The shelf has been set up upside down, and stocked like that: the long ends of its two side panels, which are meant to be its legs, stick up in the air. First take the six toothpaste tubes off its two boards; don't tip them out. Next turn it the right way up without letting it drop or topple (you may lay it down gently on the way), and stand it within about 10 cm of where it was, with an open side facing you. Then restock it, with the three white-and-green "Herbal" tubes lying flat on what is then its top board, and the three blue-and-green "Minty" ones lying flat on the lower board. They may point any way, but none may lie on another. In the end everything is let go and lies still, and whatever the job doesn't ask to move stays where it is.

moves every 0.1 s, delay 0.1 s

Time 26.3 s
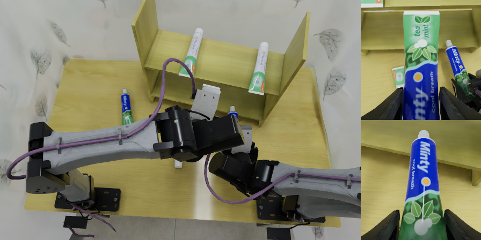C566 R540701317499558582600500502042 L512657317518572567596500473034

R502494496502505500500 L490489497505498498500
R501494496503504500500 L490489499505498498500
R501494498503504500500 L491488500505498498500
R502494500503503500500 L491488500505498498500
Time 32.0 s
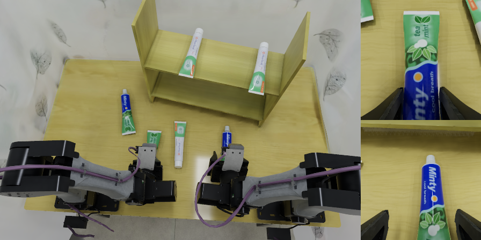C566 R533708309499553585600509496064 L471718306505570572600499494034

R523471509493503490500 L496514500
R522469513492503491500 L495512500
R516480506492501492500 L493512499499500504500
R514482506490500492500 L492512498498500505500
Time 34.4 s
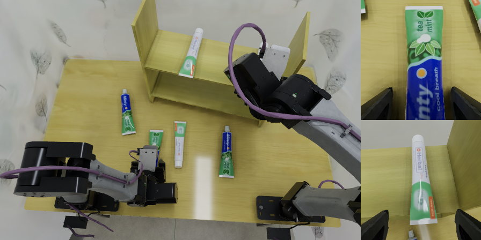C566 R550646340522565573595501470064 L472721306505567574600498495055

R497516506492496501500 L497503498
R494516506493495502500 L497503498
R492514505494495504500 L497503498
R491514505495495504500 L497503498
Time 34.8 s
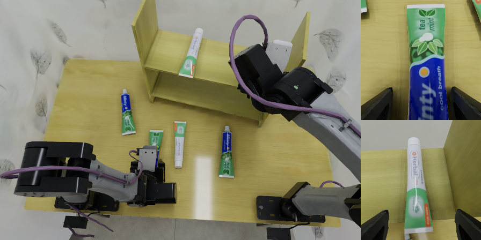C566 R553647342524567571595498469064 L472721306505568573600498495055

R491516505495496504500 L497503498
R491518505495496504500 L497503498
R492519504495496504500 L497503498
R491518502495496503500 L497503498
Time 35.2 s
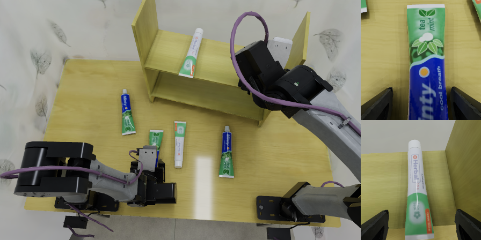C566 R553647344523567571595499470064 L472721306505568573600498495055

R490515500495496504500 L497503498
R490514499496496504500 L497503498
R490514499496496504500 L497503498
R491514498495496503500 L498503498
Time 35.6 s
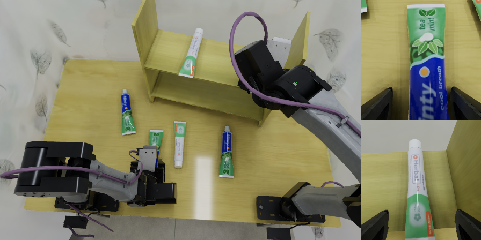C566 R553648345523567571595499470064 L471722306505568573600498495055

R491512498495496504500 L498503498
R491512498495496504500 L498503498
R491512498495496504500 L498503498
R491512498496497504500 L498503498
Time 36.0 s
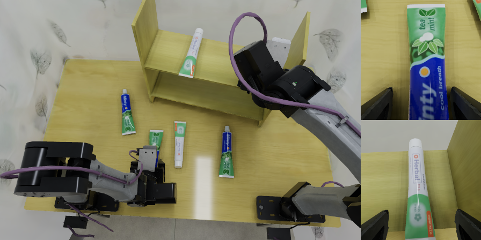C566 R553649345523567571595499470064 L471722306505568573600498495055

R492512498496497504500 L498503498
R492512498496497504500 L498503498
R492512498496497504500 L498503498
R492512497496497504500 L498502498
R492512497496497503500 L498502498
R493510497496497503500 L498502498
R493508498497497503500 L499502498
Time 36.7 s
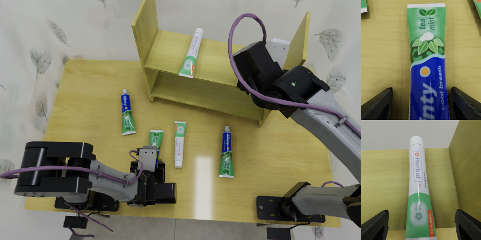C566 R553650345522568570596499471064 L471722306505568573600499495055

R494508498497498503500 L499502498
R494508498497498503500 L499502498
R494508498497498503500 L499502498
R494508498497498503500 L499503498
R494508498497498503500 L499502498
R494508498497498503500 L499502499
R495507498497498502500 L499502499
R496505499498498502500 L499502499
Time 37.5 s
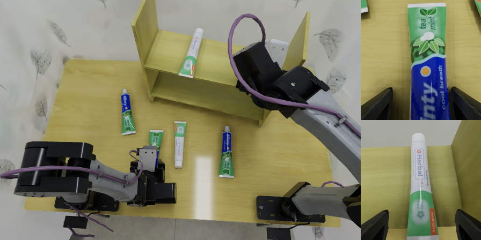C566 R552651345520569569596500472064 L471722306504568573600499495055

R498503500 L499502499
R499502500 L499502499
L499502499
L499502499
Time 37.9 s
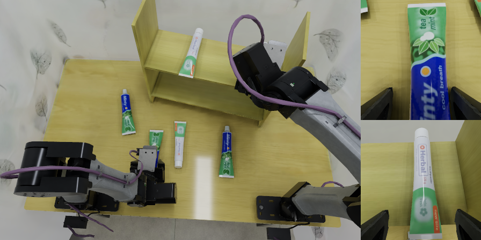C566 R551652344519570569596501473064 L471722306504568573600499495055

L499502499
R501501503 L499498498
R503503506 L499495498
R506506515 L500483496
R507510522500498499500 L502472496
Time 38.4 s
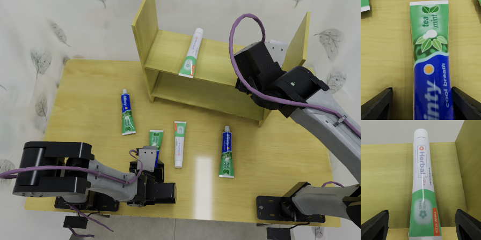C566 R552652346519570569596501473064 L470722305503570572600501495055

R506513526500497499500 L506459501502500498500
R503515526500496499500 L509451505504501497500
R500512523501495500500 L507453507505501499500
R498512519501496501500 L508455515506502500507
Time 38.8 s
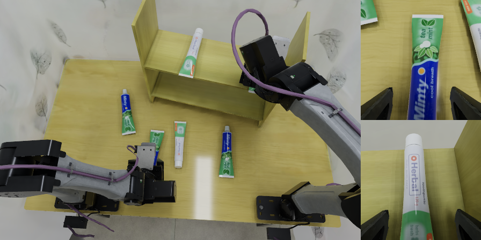C566 R556656351520571568596500472064 L471713304505572570600499495055

R497512515502496501500 L511457522507503501507
R497514514501497500500 L514455528508504501500
R497511511 L515463522508504500500
R497508509 L517461523508505499500
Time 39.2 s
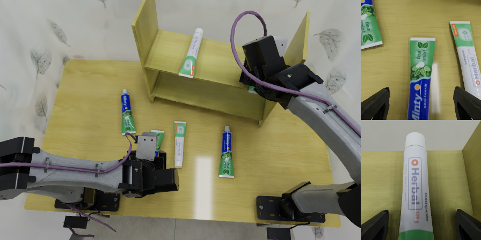C566 R556661356518571568597500474064 L473702308505571570600499494062

R497506507 L518459526509505499500
R498507506 L521452531509505497500
R498505505 L520458525509505496500
R498504504 L521458525509505496500
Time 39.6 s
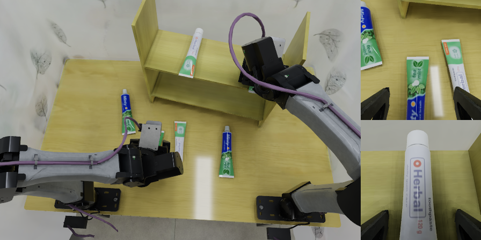C566 R556664358518571568597500475064 L477693315506569572599501490062

R498503503 L521457526509505497500
R498503502 L525449531509504495500
R498503502 L522456526509504495500
R499503501500499500494 L521458526509504495500
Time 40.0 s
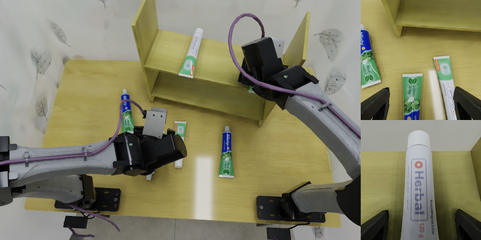C566 R556664358517570569597501475064 L481683321510567574599502486062

R499503501500499500494 L520458527508504496500
R499503501500500500488 L523451531509504495500
R500502500499500500488 L522456527509503495500
R500503499499500499488 L521458526509503496500
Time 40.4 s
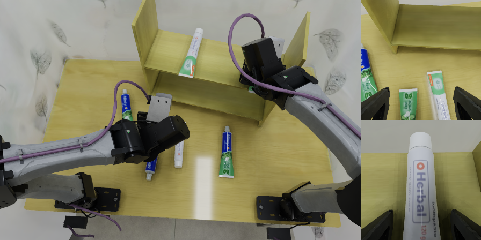C566 R556664359517570570597502475052 L485674327513565575598501482062

R500503499499500499488 L521457527509503496500
R500503499499500499488 L522450532509503495500
R501503499499500500488 L518456526509503495500
R501503499499500499488 L518457526509503496500
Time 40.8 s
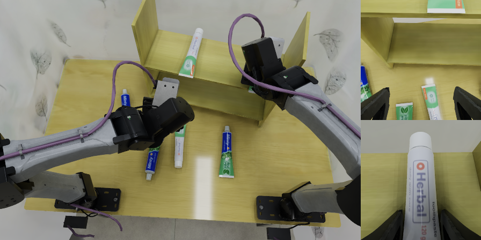C566 R556664359517570570597502475036 L489667333516563576598501479062

R500502499499500499488 L518457527509503496500
R500502499499500499494 L521450532509503495500
R500497498499500499494 L520448534510503495500
R501491498499500499494 L520451534510503495500
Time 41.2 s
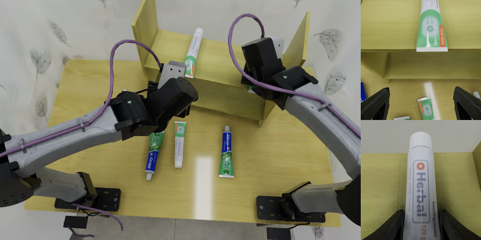C566 R556664359517570570597502475035 L495656340520561577597500475062

R500480493499500499504 L517469534509502497500
R499470489 L516483535508501497500
R495467480 L513491530507501496500
R491469472 L513489526508500495500
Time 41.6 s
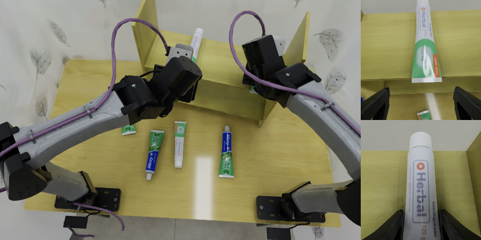C566 R556661357517572568597499476035 L498653349521560577596502472062

R492477462 L511481519509500493500
R495479459503503501500 L509479515509499493500
R498482459504504501500 L507479513508498493500
R500488458504505501500 L506480513508498494500
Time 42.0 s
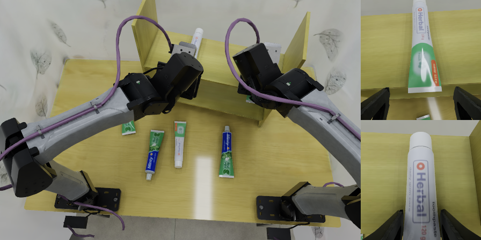C566 R551658347515573567598499480035 L500655351522560577595502470062

R501493458503506500500 L505480513508498494500
R502495458502506499500 L505480513508498494500
R502495460503506499500 L505480513508497494500
R504495460503507499500 L505480512508497494500
